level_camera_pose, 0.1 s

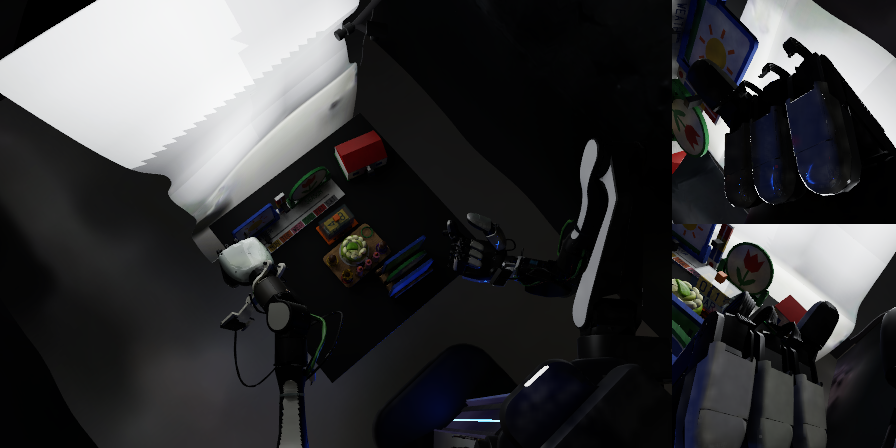R 259 1164 344, -38 -29 88, 75 -65 11, 27, tips 40 98 67, 43 45 73, 23 74 5, 38 72 -9, 49 71 -26. L -174 1219 241, 27 93 23, -63 -1 77, 17, tips 34 -94 73, 35 -50 74, 17 -76 7, 31 -76 -4, 42 -79 -24. Camera 1392, 0 96 28, 100 0 0
R565791336462471588575435511027t500500500i500500500m500500500r500500500l500500500 L456805310527593523437499577017t500500500i500500500m500500500r500500500l500500500

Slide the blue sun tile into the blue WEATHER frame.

R564791336461471588575435512032 L456805302527594522436500577022t500501500
